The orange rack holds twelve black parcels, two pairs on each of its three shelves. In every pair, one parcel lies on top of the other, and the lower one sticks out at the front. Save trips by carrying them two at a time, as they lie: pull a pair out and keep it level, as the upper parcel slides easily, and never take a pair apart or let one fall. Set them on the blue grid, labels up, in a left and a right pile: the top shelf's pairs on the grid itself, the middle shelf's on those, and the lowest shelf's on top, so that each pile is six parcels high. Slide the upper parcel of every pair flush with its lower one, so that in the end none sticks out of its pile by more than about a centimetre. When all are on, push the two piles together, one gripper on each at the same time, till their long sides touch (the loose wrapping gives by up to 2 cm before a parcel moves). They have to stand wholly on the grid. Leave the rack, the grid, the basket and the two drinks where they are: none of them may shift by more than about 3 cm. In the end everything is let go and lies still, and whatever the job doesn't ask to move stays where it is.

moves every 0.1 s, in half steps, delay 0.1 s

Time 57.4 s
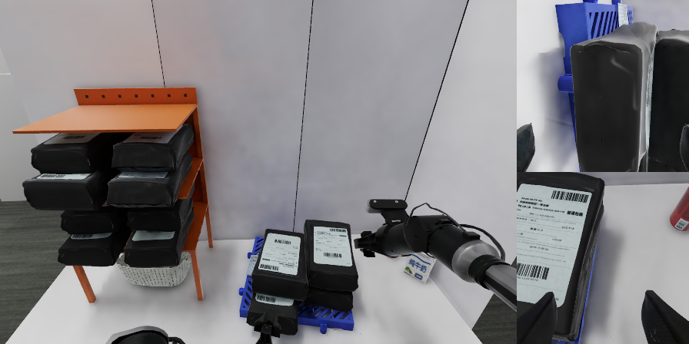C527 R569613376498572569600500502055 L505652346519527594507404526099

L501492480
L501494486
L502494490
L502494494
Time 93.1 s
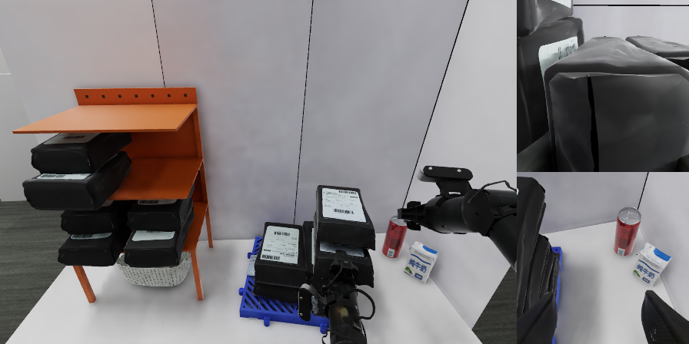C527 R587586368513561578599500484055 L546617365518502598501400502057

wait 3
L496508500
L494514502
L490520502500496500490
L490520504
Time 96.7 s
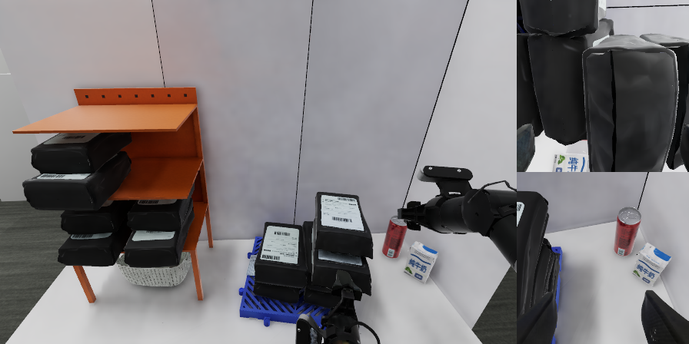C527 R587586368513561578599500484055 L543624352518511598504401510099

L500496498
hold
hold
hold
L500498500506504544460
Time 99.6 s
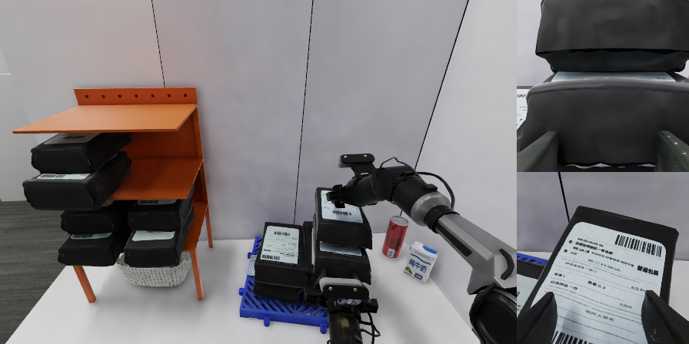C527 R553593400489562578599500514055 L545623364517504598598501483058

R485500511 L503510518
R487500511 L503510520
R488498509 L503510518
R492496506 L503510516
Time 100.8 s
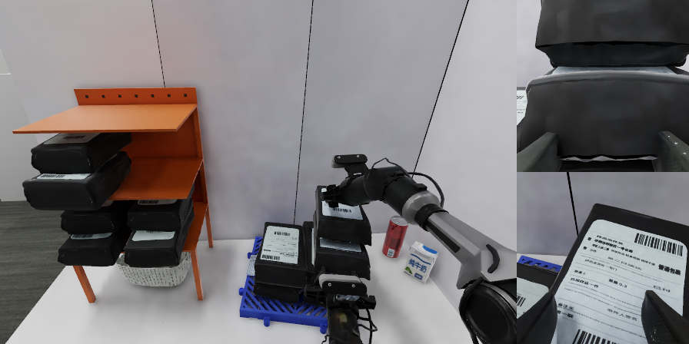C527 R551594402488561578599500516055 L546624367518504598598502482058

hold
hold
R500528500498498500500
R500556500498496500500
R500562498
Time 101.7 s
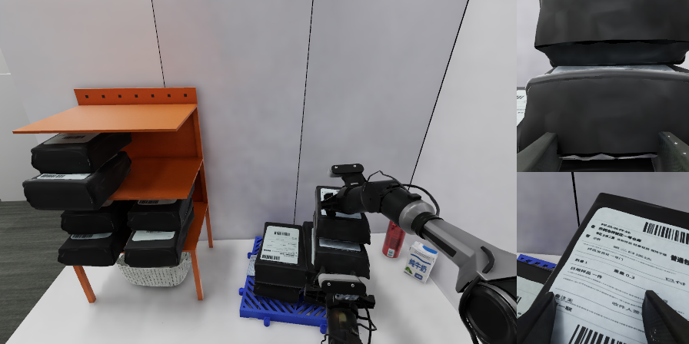C527 R549600403486559580598500518055 L546624367518504598598502482058

R506526492492500500500
R506526492492500500500
R506526492492502500500
R501524476492500500500
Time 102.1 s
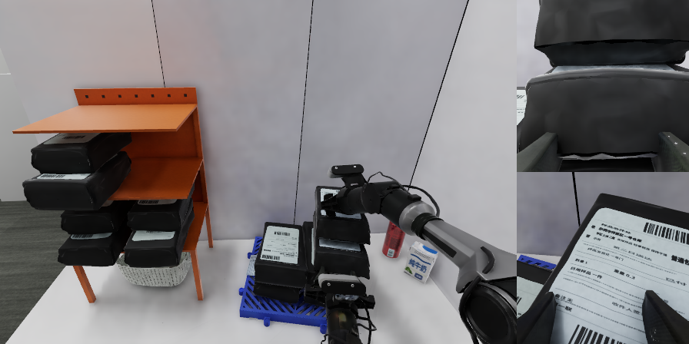C527 R549600403485558580598500518055 L546624367518504598598502482058

R496522460492500500500
R490522448492498500500
R487522443492498498500
R481522441492496498500
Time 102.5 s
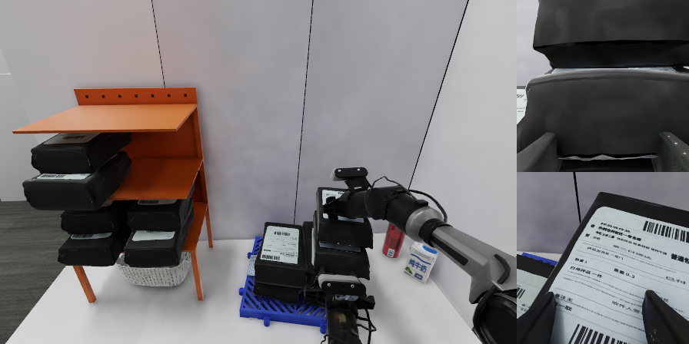C527 R550600398485557581598501517055 L546624367518504598598503482058

R479522441490496498500
R480522451490496498500
R484522461490498498500
R487520473492498498500
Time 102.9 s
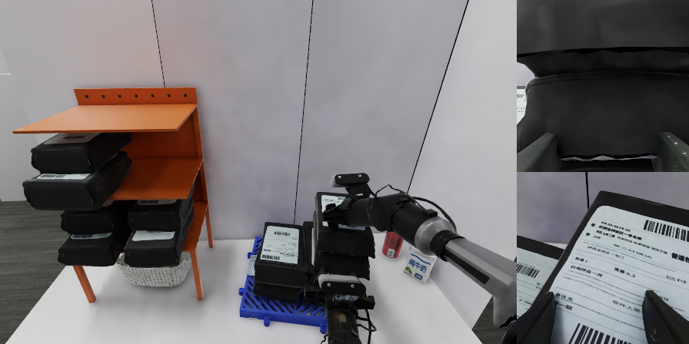C527 R548600391485558580598501519055 L546624367518504598598503482058

R491518482492498498500
R493514486492498498500
R493510488492498498500
R493506488492498498500
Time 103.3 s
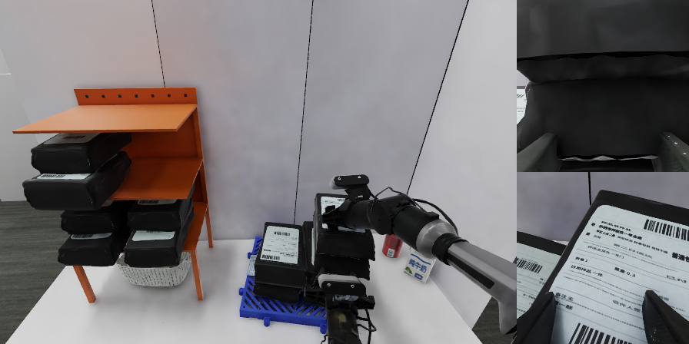C527 R547600389485558580598500519055 L546624367518504598598503482058

R492502490492498498500
R492498490494498498500
R492496492
R494490492
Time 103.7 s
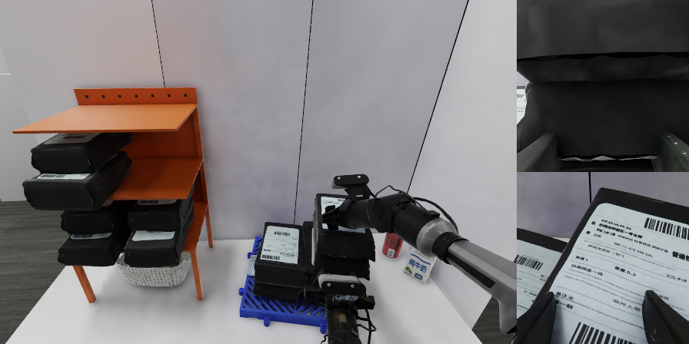C527 R547600389485559579598500519055 L546624367518504598598503482058

R494482494
R494456494
R492432496
R492438500
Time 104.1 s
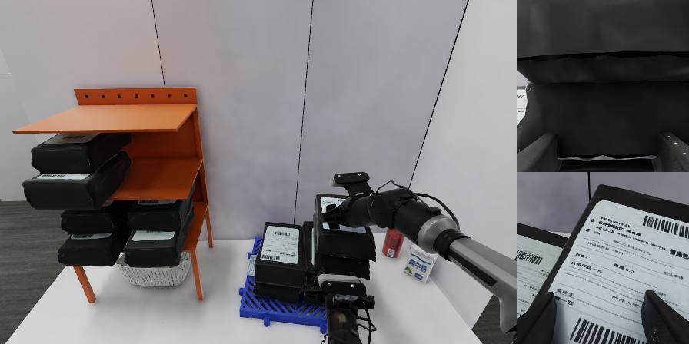C527 R548598388486562577598499518055 L546624367518504598598502482058

R490456502
R490476502
R490480504
R492478504
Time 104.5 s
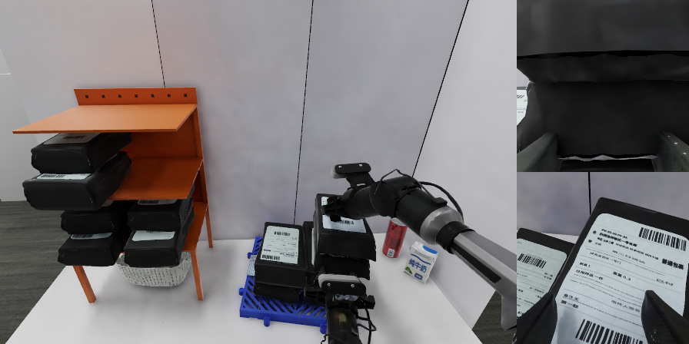C527 R548594387486563576598499519055 L546624367518504598598502482058

R492478504
R492484504
R496490502
R498494502
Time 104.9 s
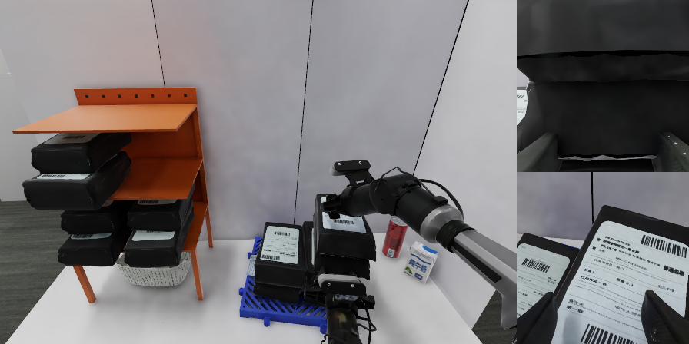C527 R547591388485562577598500519055 L546624367518504598598502482058

hold
hold
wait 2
R510490500498506508500 L493500480
R520480499495512514500 L488500459
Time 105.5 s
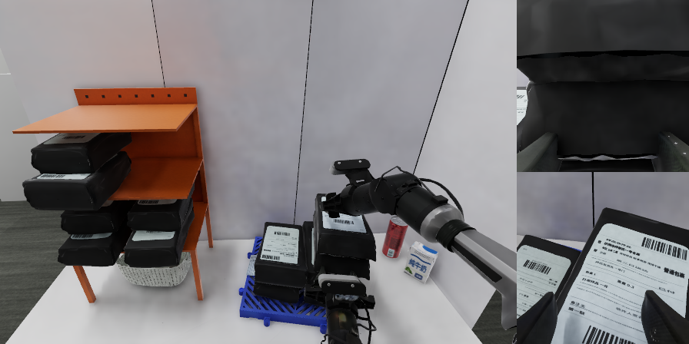C527 R546590388485561578598500519055 L545624367518504598598502482058

R534474496491520524500 L464512458
R546474494489528532500 L450524464
R548478494488530534500 L435536483498502502500
R546480494488530534500 L426540499496500502500
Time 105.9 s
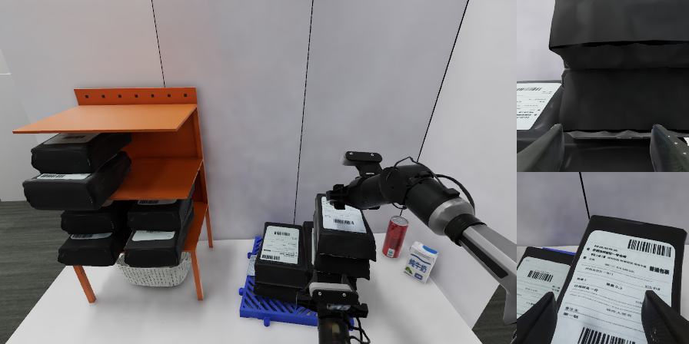C527 R551587388485562577599512509055 L539625362518505598598502482058

R538484494491524528500 L436536505
R536486492491524528500 L431534511496500500500
R538488492491524530500 L427536511494500500500
R534488494491522526500 L436534509
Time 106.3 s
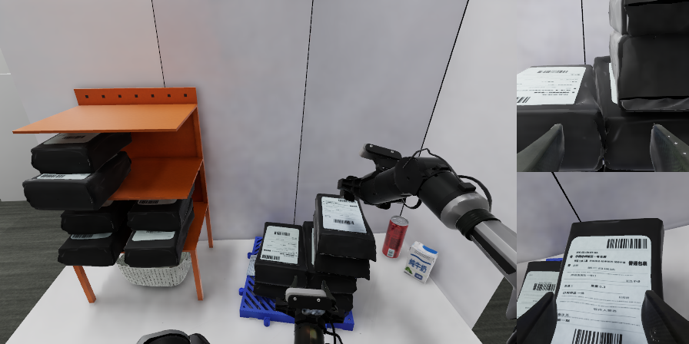C527 R556584388485564576596528495055 L528631362517507598598502483058

R534488494491522528500 L434536509494500502500
R536490494491524530500 L430538509
R532494493491520528500 L438536507496500502500
R536496494489524530500 L448532510
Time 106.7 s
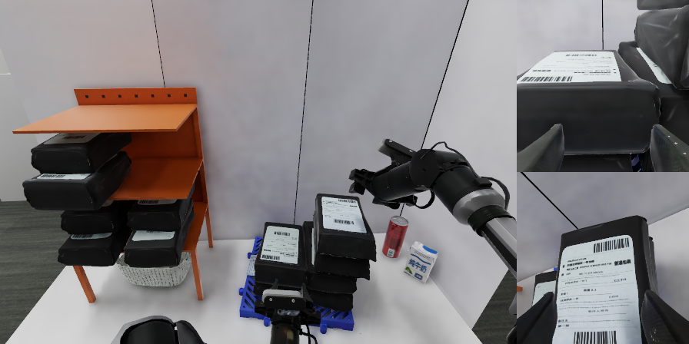C527 R562582387485564575588544480055 L515636364517511598599502483058

R540496494488526534500 L453526514
R544500496486530537500 L471516519
R544504496484532541500 L485510521502502500500
R542506496484530541500 L495506522504502502500
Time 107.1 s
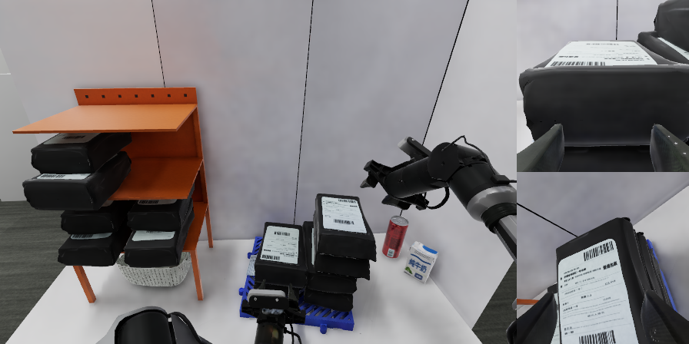C527 R569580387484565574574558465055 L510638368516511598599501483058

R542508496484530541500 L501508520
R540514496484530541500 L505510520502500502500
R538520496484530541500 L505516518
R534530498482530541500 L505520518500502504500
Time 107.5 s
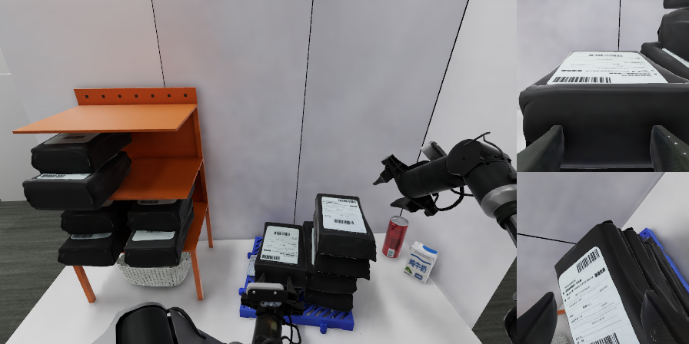C527 R575581386482567572556568452055 L510636371517508598599500483058

R530538499480530541500 L503522518500502504500
R524554499478528543500 L504522510
R520566501476528543500 L504522504
R512580503474526543500 L502522500
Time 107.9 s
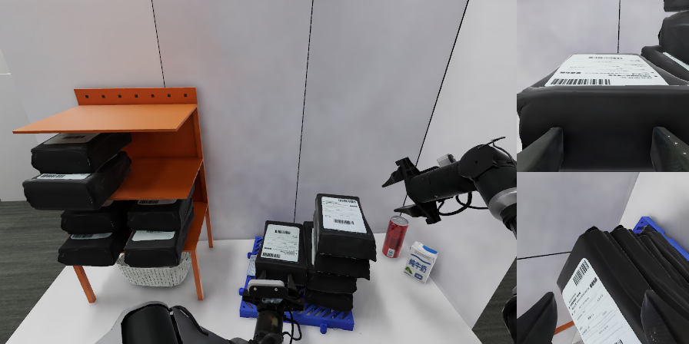C527 R579585387478568570531573439055 L510636373517506598599500483058

R508588504474526541500 L500522500
R502594506476524539500 L500522500
R498594508476524537500 L500522500
R498574506483518529500 L502520500
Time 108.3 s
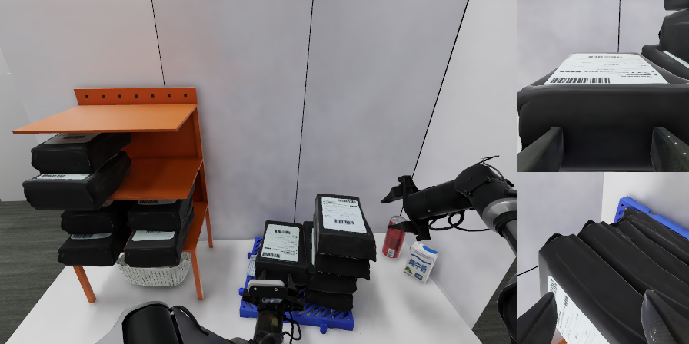C527 R579599387471572563507568427055 L510637373517507598599500483058

R492572508483516525500 L500512500
R486576507483514523500 L500504500
R480582509481512523500
R472580509481508519500
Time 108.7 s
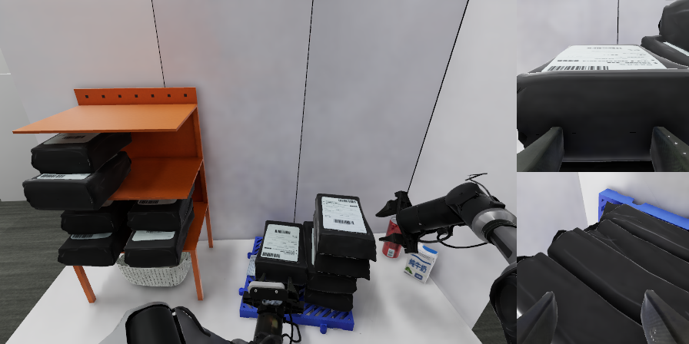C527 R578611389467573560492561421055 L510639373517508598598501483058

R466568506485502515500
R466558504487500511500
R476542503492500508500
R478526501494500504500
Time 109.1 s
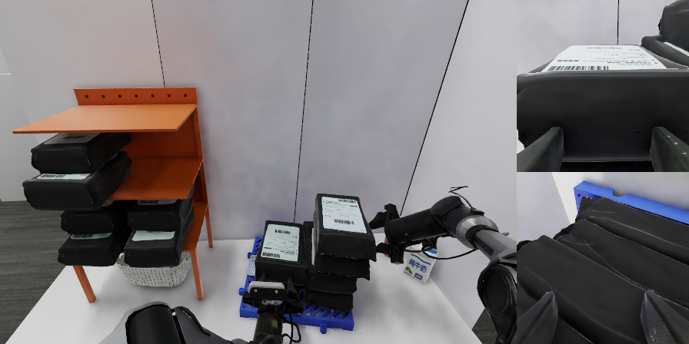C527 R572621390462575554486553417055 L510639374517508598598501483058

R478514501
R476510499
R478510499
R482512497
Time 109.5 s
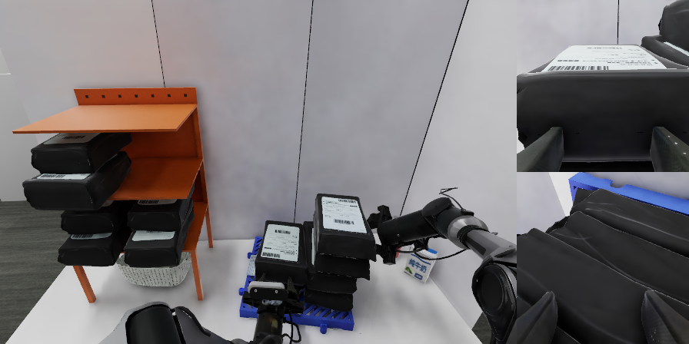C527 R569622391461574554486553417055 L510639374517508598598501483058

R484512497
R486512495
R488512495
R486512495
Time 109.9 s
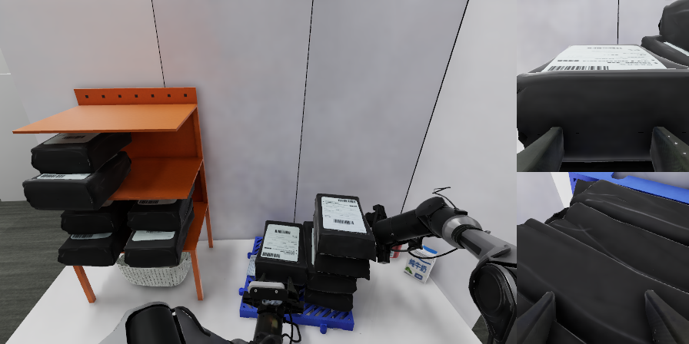C527 R566622392461574555485553417055 L510639374517508598598501483058

R484512493
R486512493
R490512492
R494512492
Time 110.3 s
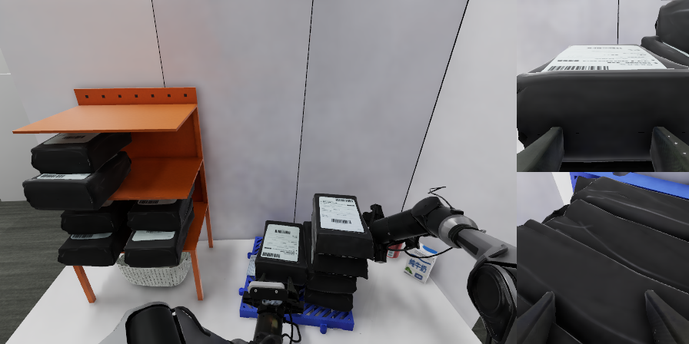C527 R565622393461574555485554417055 L510639374517508598598501483058

R496512490
R496512490
R496512492
R496510492
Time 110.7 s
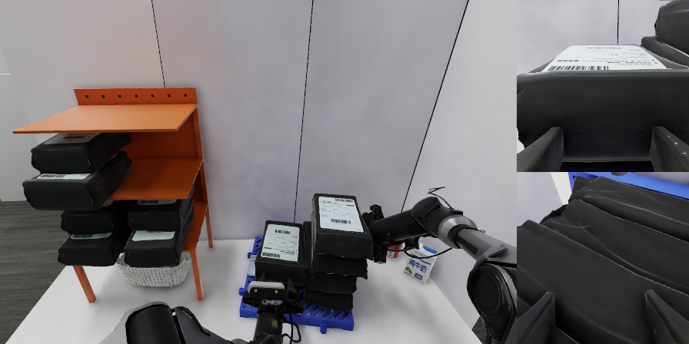C527 R565622392461575554485553416055 L510639374517508598598501483058

R496506494
R498504496
hold
hold
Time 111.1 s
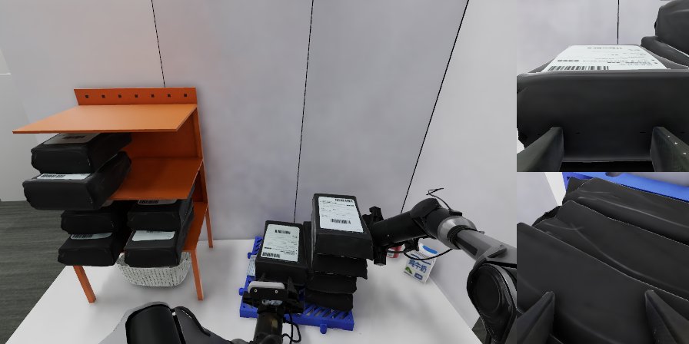C527 R565623392461575553485552416055 L510639374517508598598501483058

hold
R516500497 L497496480
R532500493 L494494460496500502500
R548494492 L472482453492500492532
R562488491 L454468454493500480532
R552476494506496496500 L436460463493498470519
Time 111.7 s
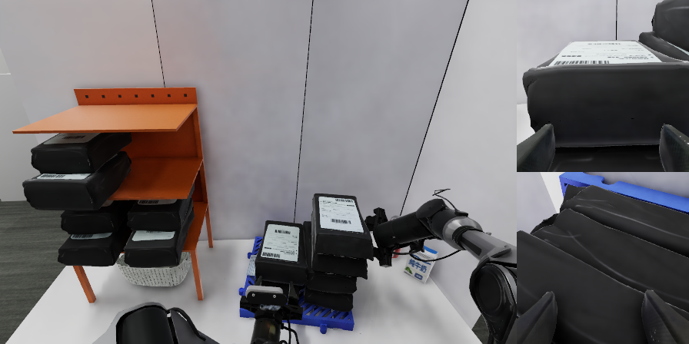C527 R570624390461576552487551415055 L507638368518511598598499482087

R536464496512492491500 L427456469494498466500
R524460497517488487500 L431454473496500466500
R520454497519486483500 L429454475496500466500
R522448495521484479500 L425454477498500466500
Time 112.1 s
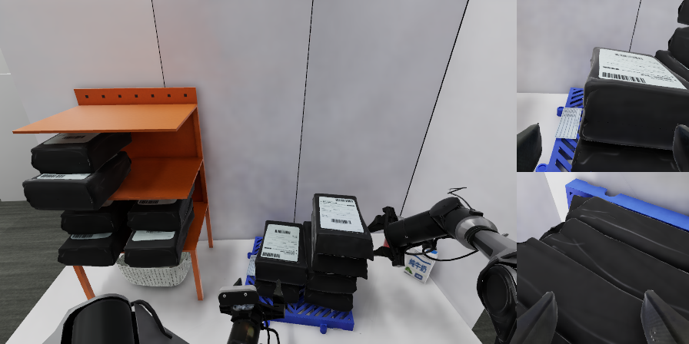C527 R573621389461576553493555416055 L498632363520512597597482483089

R524446495521484479500 L425454477498502466500
R526446493521482477500 L425454479500502466500
R524448493521482477500 L425454479500502466500
R524450493521482477500 L429456481500502466500
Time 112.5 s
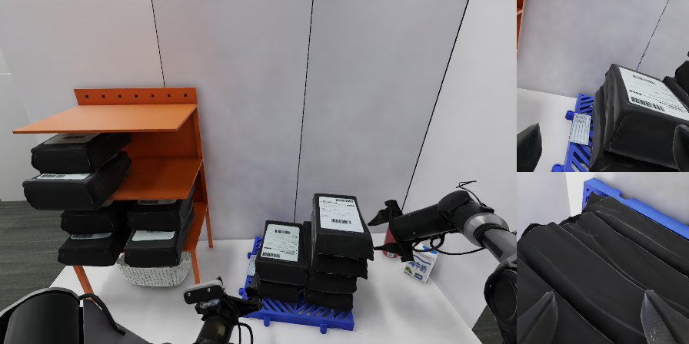C527 R575614387463575555510562422055 L484624359522510597591462483089

R522450493521482475500 L427456481500500466500
R524448493521482475500 L427456481500500466500
R522450493521484475500 L431460481499502468500
R522448493521484475500 L431462483497502468500
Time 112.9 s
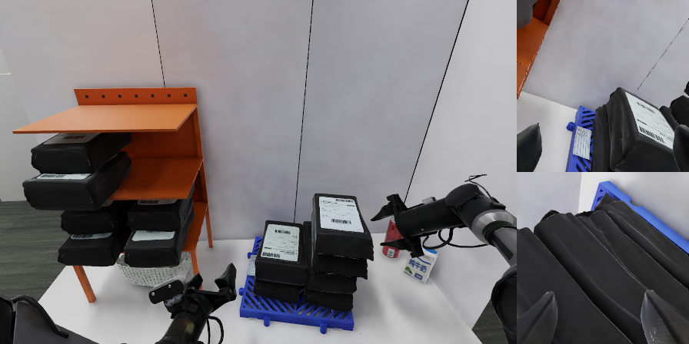C527 R576608386465574558525567430055 L471616357522506597582445484089

R520448491521482473500 L429462485498502466500
R520450493519484475500 L435466485497502468500
R520450491519484475500 L433466485497500468500
R520450493519484473500 L433464485495500468500
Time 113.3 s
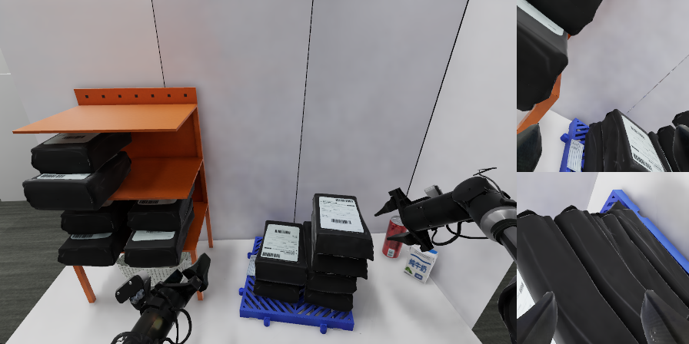C527 R577603384468573561539569438055 L461609355523502597572432485089

R518452493517484475500 L435466485495500470500
R518452493517484473500 L433466485495498470500
R518452491517484473500 L433466485495496470500
R516452491517484473500 L433466485495496470500
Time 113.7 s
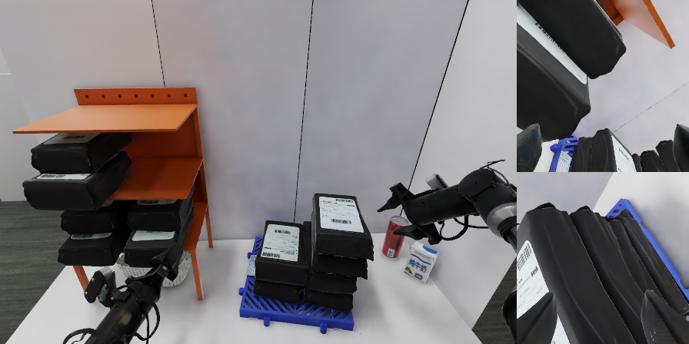C527 R578598383470572563553567448055 L449602354520499598558420487089

R514452491519484473500 L433466485493494470500
R514454493519486471500 L433464483493492470500
R512454493517486471500 L435466483493492472500
R510456494517486471500 L435462485493490472500
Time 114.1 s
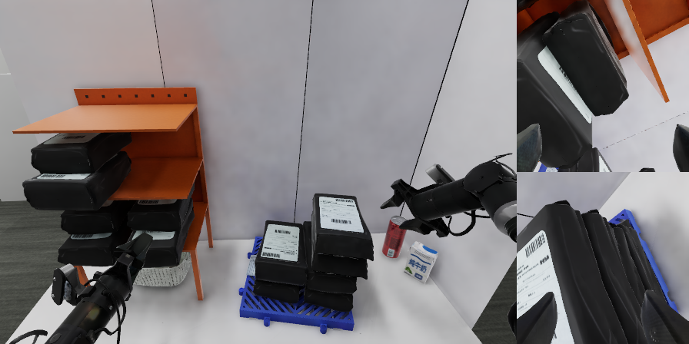C527 R579592381475571565568561459055 L435595351514499599542410493089

R506456494517484469500 L435454485493488472500
R502458494515484471500 L439454485495486474500
R500460494517484471500 L437454485493484474500
R496462492517484469500 L435452483493482474500
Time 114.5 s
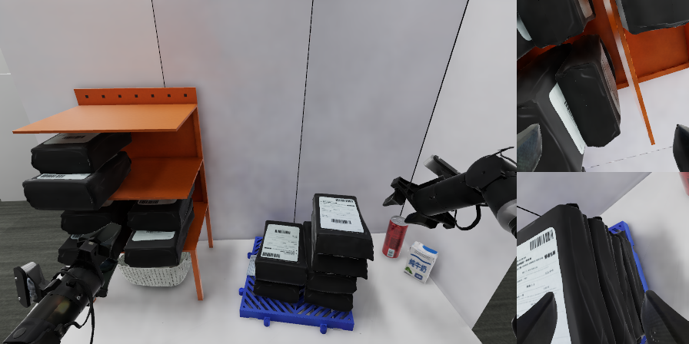C527 R579589380478571567578554468055 L425589349506500600530404498089

R496464494517486471500 L443458485495482476500
R494468496517488469500 L441456483495480476500
R492474498518486467500 L437454483495478474500
R494478498515490471500 L447458484495480476500
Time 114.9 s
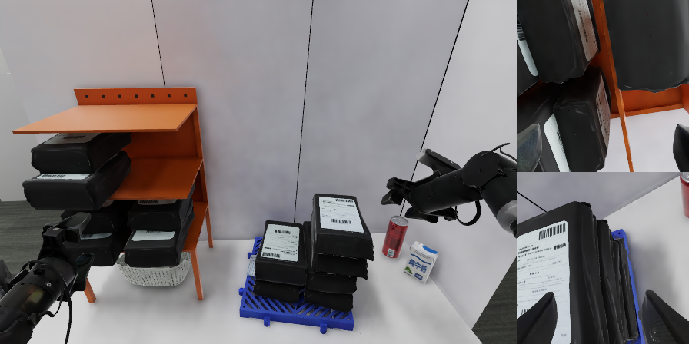C527 R577585379482570570588543479055 L415581347494503600516401504089

R494480498515490471500 L453462486497482478500
R494480498515492473500 L459468486497482480500
R494480500515492475500 L461468486499484482500
R496480500515492479500 L468472489499486484500
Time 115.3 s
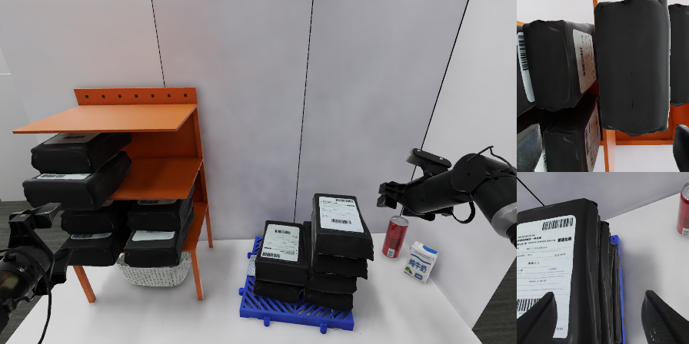C527 R574585378487569572594530488055 L406575345483507598504400508089

R492482500515492475500 L482482493501492488500
R488482499515490473500 L492490496502496492500
R490482500515490473500 L498494498
R496482500515494481500 L500494498
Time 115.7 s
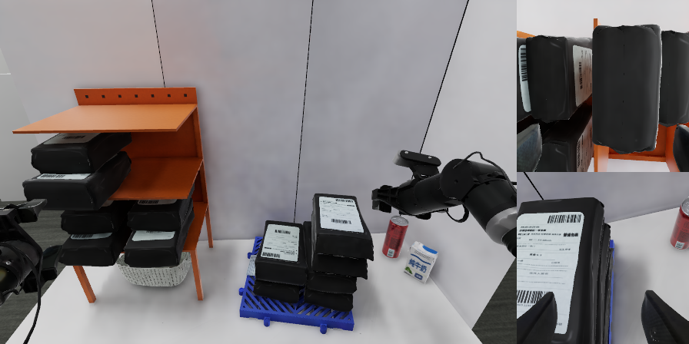C527 R571585377492567574599517496055 L403573344479509597498400508089

R496482500513496481500 L502494498
R494482500513494481500 L502494498
R492482500515494479500 L500494498
R494482502515494481500 L500496500
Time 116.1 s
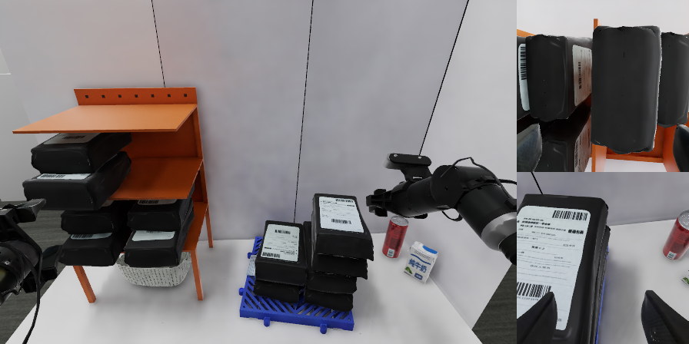C527 R569585376495565575600507501055 L403573344479508597497400508089

R498480502513498489500 L500496500
R504480504510500494500 L500496500
R506482504508502498500
R504482504508502498500
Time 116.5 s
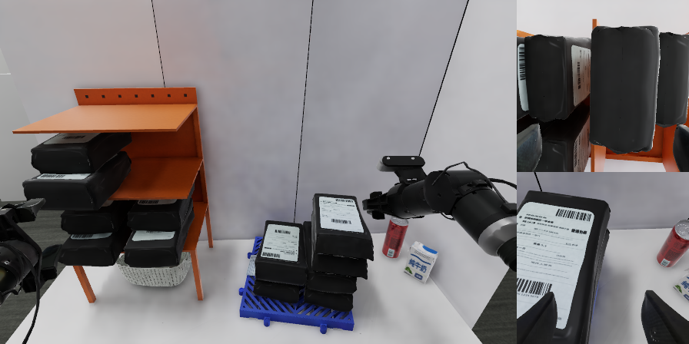C527 R568585376497564577600500503055 L403573344479508597497400508089

R504482504508502500500
R504484502506500500500
R502488502
R500494500
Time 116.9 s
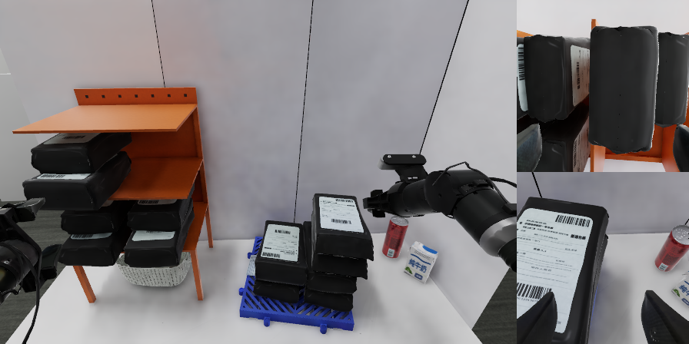C527 R568583376498562578600500503055 L403573344479508597497400507089

R502494502
R502494500
R502496500
hold
hold
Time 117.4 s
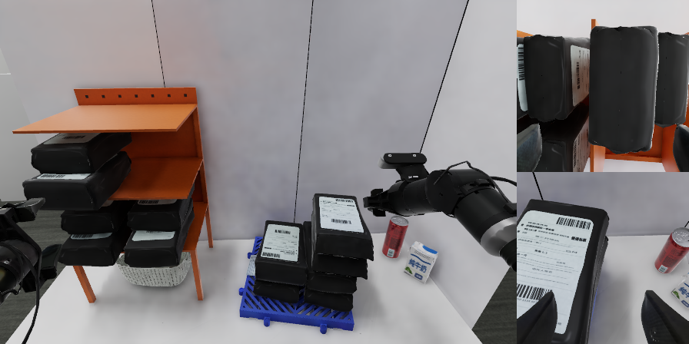C527 R568583376497561579600500504055 L403573344479508597497400507089

hold
L491494522502498500500
L482490543504498502500
L475484563508498502500
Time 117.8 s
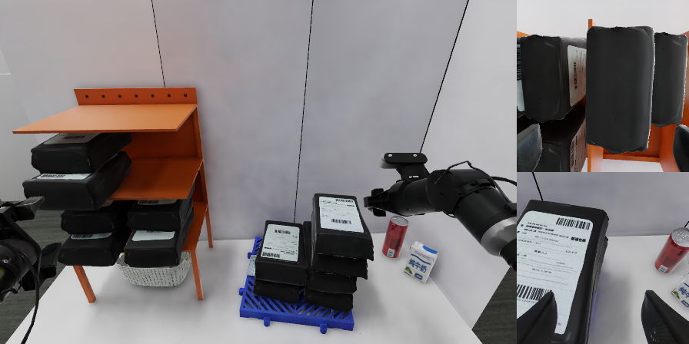C527 R568582376497561579600500503055 L403570345478505598498400505089

L470494581506500502500
L477500561
L479506563504506500500
L479514567502508500500
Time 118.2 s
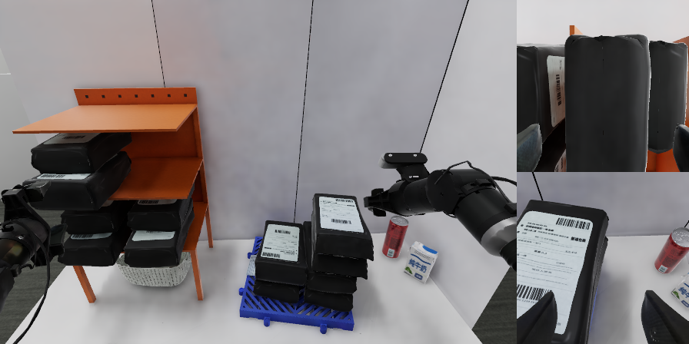C527 R569582376497561579600500503055 L399570355477503597499400503089

L486508553502508498500
L490510552500508500500
L492508548
L492506540
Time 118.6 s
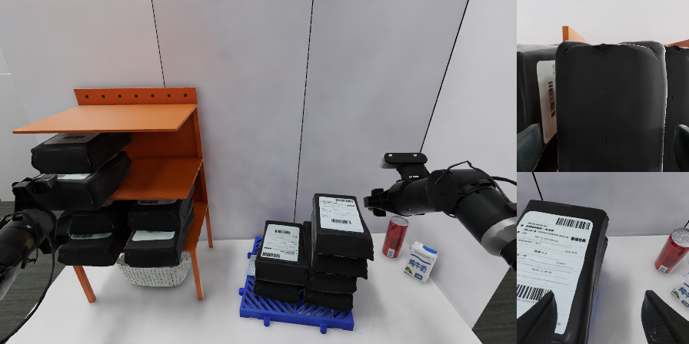C527 R569582376497561579600500503055 L396570365481501598499400501089

L492508534
L495508530
L495508522
L495508516
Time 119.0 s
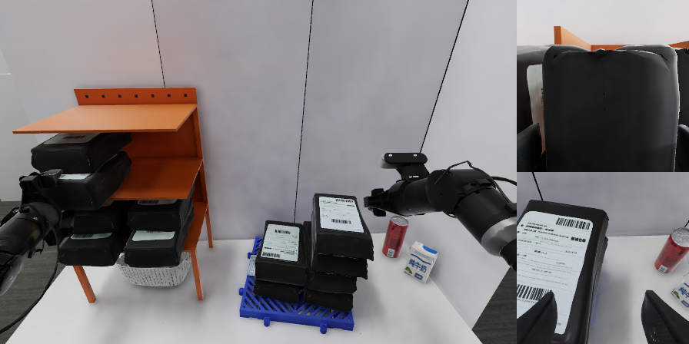C527 R569582376497561579600500503055 L395570369481502598500400502089

L497508512
L500508510498502498490
L500508508498502498490
L500510508498502498495
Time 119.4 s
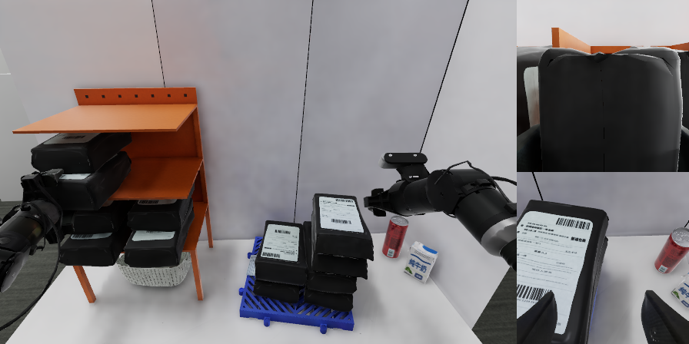C527 R569582376497561579600500503055 L395570370481502598499400501080

L500510508
L500510506
L500508504
L500504502500500500460
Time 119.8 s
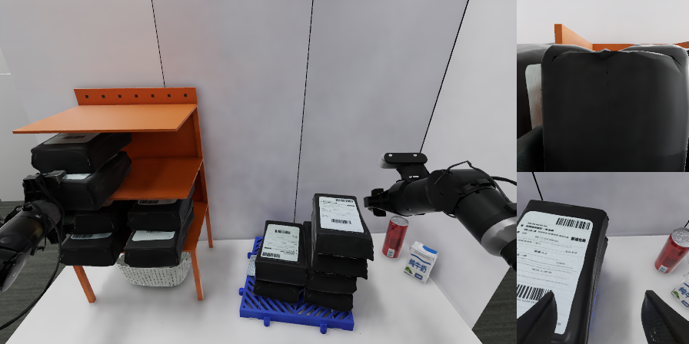C527 R569582376497561579600500503055 L395571370482502598499400502080

L500504502500500500460
L500502502500500500460
L498502500500500500460
L498502500500500500460
